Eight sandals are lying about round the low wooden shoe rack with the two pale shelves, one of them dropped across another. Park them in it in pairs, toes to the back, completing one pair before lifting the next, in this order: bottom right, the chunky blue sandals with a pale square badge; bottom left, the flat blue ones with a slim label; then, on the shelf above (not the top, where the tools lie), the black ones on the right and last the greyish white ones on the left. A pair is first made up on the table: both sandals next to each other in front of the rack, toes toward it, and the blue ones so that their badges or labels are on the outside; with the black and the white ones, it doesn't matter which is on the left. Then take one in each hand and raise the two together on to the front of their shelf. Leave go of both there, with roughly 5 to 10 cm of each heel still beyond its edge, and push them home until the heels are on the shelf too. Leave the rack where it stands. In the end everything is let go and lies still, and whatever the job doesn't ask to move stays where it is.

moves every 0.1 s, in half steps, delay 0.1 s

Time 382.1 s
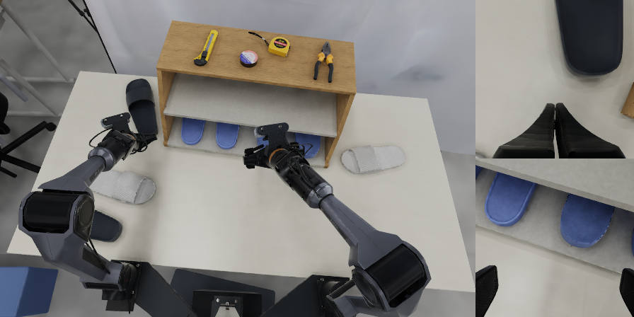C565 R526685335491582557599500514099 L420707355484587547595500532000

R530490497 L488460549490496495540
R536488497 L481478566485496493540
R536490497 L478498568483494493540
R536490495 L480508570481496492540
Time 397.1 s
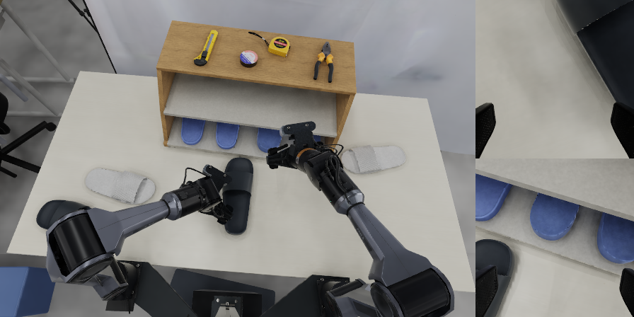C565 R541680333491582557599501515099 L481708301494599515585513449098

L431484492491528513500
L425484490491530513500
L435486491493526511500
L431488490493528513500
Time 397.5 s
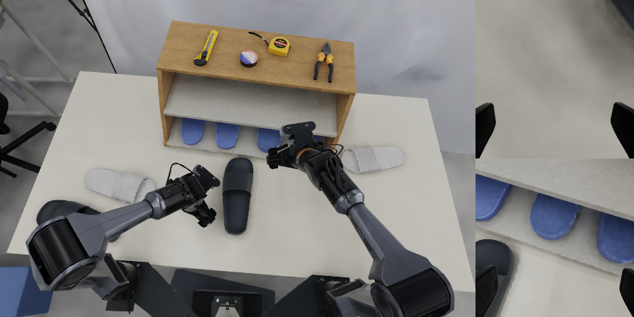C565 R541680333491582557599501515099 L470707300489599512574516435098

L423486490491530513500
L431488492493526511500
L427486492493530513500
L419486493493532515500
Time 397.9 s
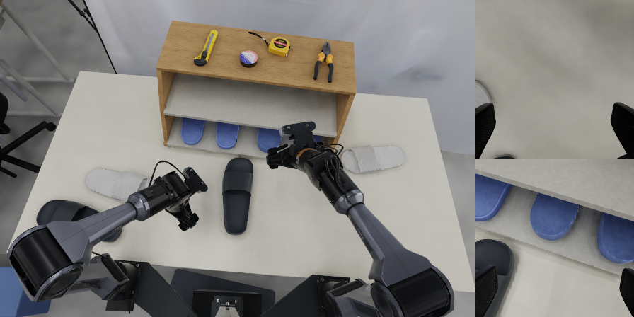C565 R541680333491582557599501515099 L459706299485598509562516423098

L429488494493528513500
L425488492493530515500
L419488491493532515500
L429488492493528513500
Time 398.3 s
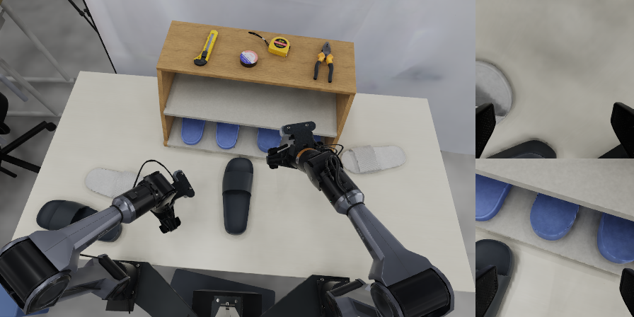C565 R541680333491582557599501515099 L448705298480598507548516414098

L425488490493530515500
L419486491493532515500
L429488490493528515500
L425488488491530517500
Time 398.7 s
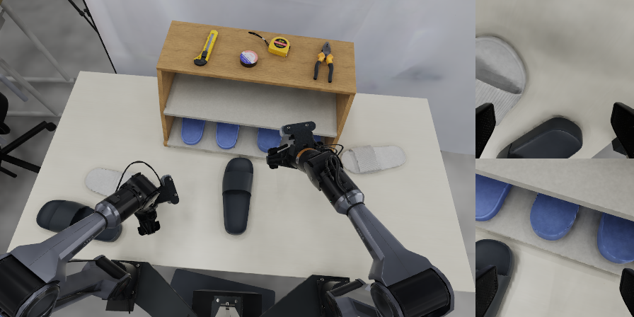C565 R541680333491582557599501515099 L434703296474596507529515406098

L419488487491532517500
L431488488493528515500
L427488488493530517500
L421488487491532517500
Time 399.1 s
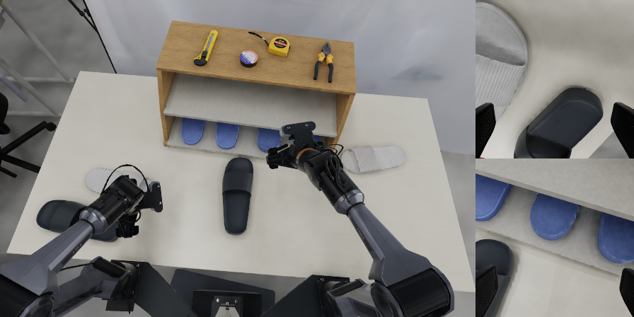C565 R541680333491582557599501515099 L424703295468594508513513402098

L431488488493526515500
L429488488493530517500
L427488488493530517500
L437488489495528514500
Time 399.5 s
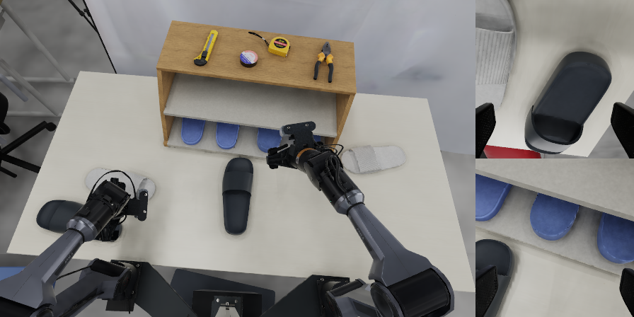C565 R541680333491582557599501515099 L413702292462592508499508400098

L443488491495526514500
L449490494497524512500
L453490494499520512500
L461490495499518510500
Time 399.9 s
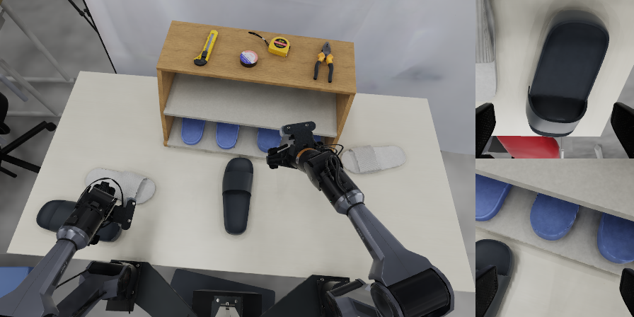C565 R541680333491582557599501515099 L403701290457590510483503401098

L474492496501512508500
L478492498501510508500
L480492498501510506500
L478492498501510506500
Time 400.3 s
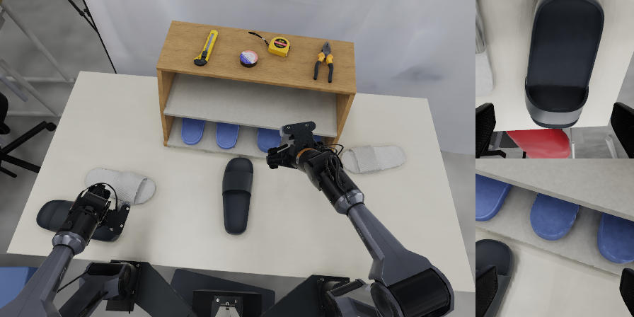C565 R541680333491582557599501515099 L399700290455588512477502403098

L478492496499510506500
L478494496499508508500
L480492498501508508500
L486494499501506506500
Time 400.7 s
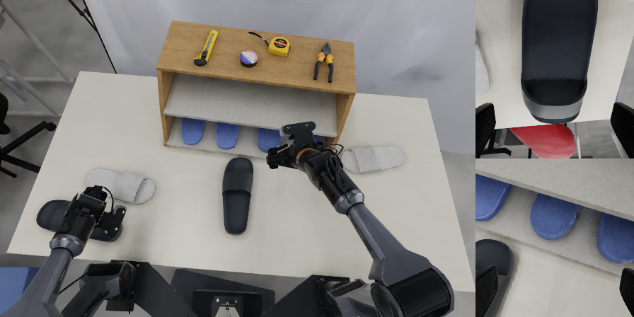C565 R541680333491582557599501515099 L397700289453587513473500404098

L490494501
L494494501
L496494500
L496494500
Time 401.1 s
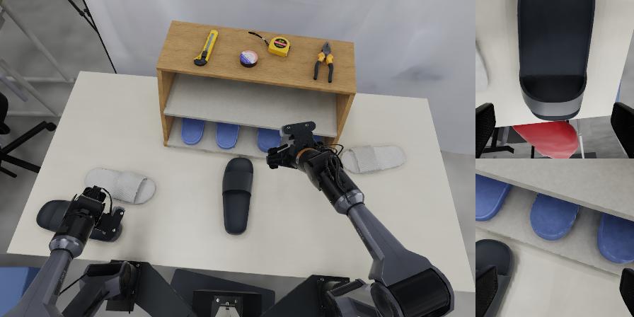C565 R541680333491582557599501515099 L396700289452587513472499404098

L496494500
L496496500
L498496500
hold
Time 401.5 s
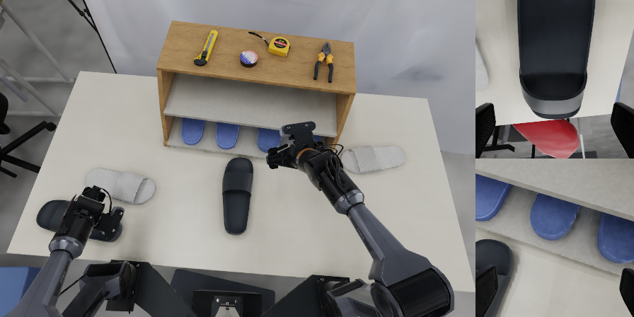C565 R541680333491582557599501515099 L395699289452587514471499404098

hold
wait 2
L490524505502500502500
L483548507502498506500
L484572505502500504500
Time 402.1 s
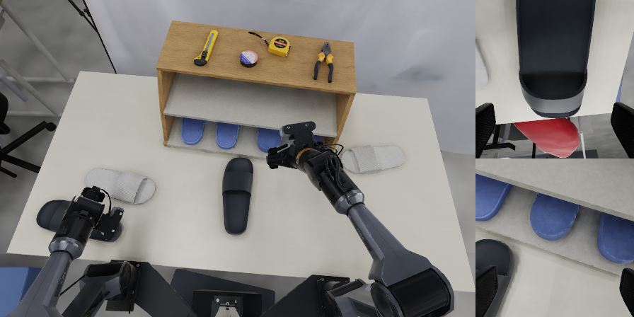C565 R541680333491582557599501515099 L394700289451586515471500404098

L492586503500500498500
L498574500
L496558502
L492546503500498500500
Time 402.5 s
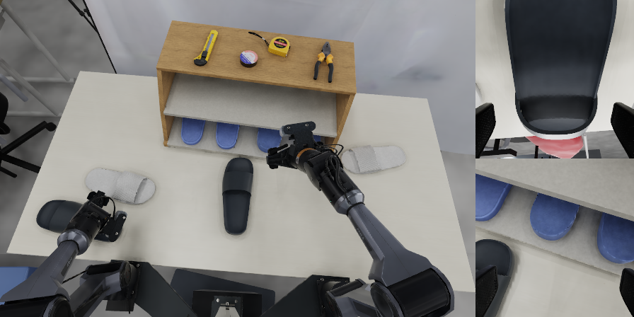C565 R541680333491582557599501515099 L393712290451585517470501405098

L494542499
L496542498
L502538496
L504536496498498496500
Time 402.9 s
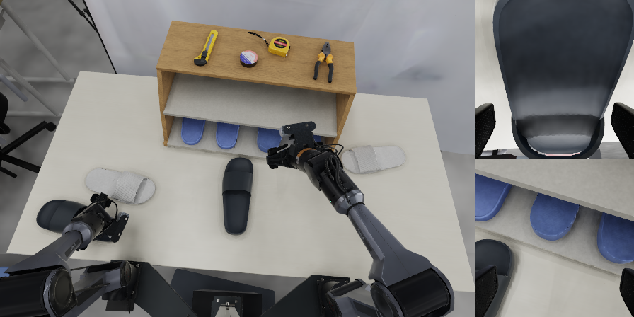C565 R541680333491582557599501515099 L392718291450585516470500405098

L503526494
L503518494
L503510492
L501510490
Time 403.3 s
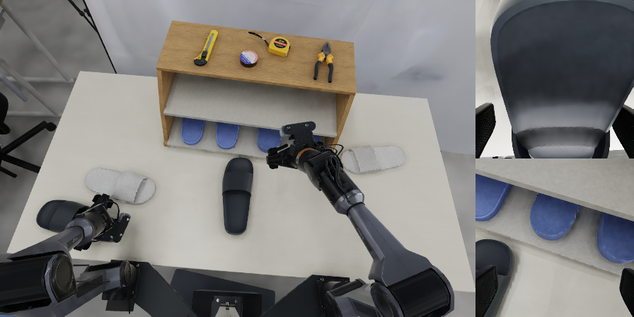C565 R541680333491582557599501515099 L392721291451586517469501405098

L501510490
L501508490
L501506494498498498460
L502504496500500500460
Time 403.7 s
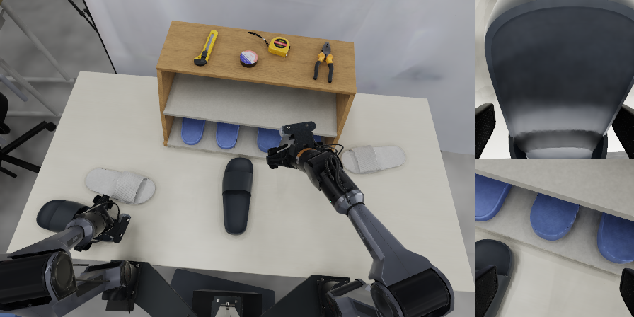C565 R541680333491582557599501515099 L392721290451586516470500405091

L502504498500500500460
L502502498500500500460
L502502498500498500460
L500502498500498500460
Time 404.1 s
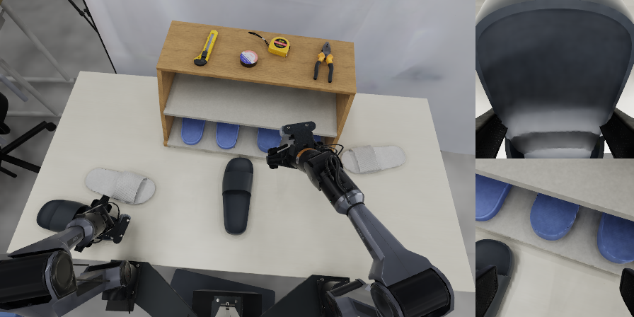C565 R541680333491582557599501515099 L392722290451586516470501405076

L496486498
L492472501500498504490
L492456503
L490444505
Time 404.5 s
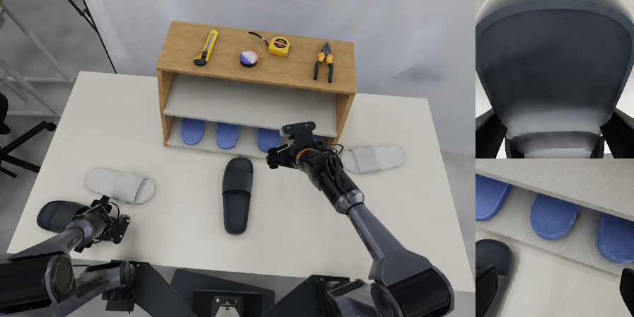C565 R541680333491582557599501515099 L392721289452586515471500404076

L495438506502500502490
L500438504502502500490
L500454504
L498470504
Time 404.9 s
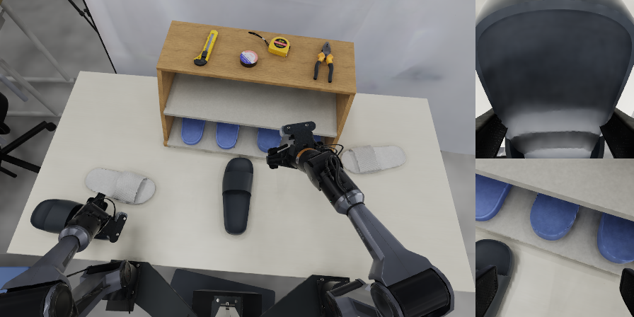C565 R541680333491582557599501515099 L393714289452587514471500404076

L495480506
L495482510
L493480513
L493480513
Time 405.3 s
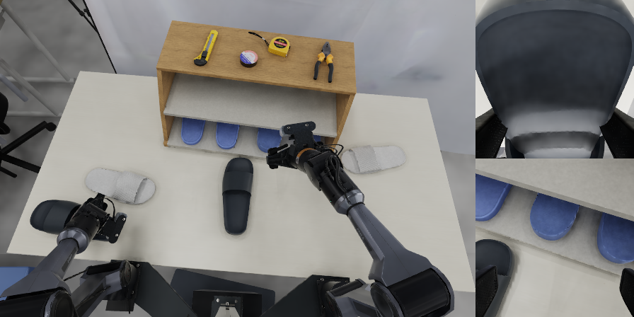C565 R541680333491582557599501515099 L393713288453587513471499404076

L495484510
L496492504
L498496502
hold
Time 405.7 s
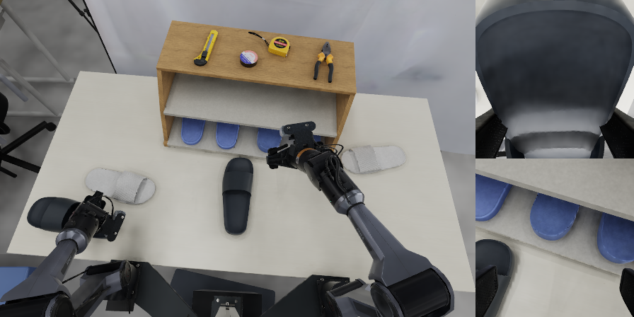C565 R541680333491582557599501515099 L392711290451586515471501404076

hold
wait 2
L515494513502508500490
L530488526504518500490
L550480540506530499490
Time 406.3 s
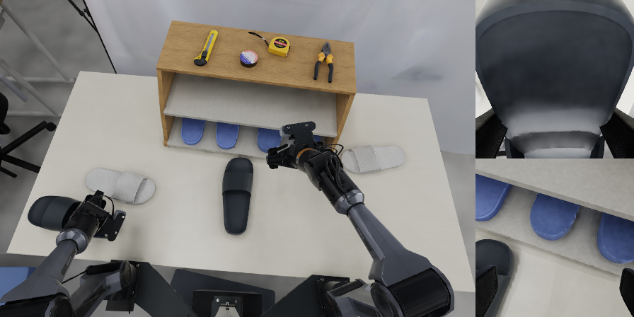C565 R541680333491582557599501515099 L393710291452586517468501405076

L562476547508536499490
L545482532504526500490
L549482528506528501490
L559480529506534501490
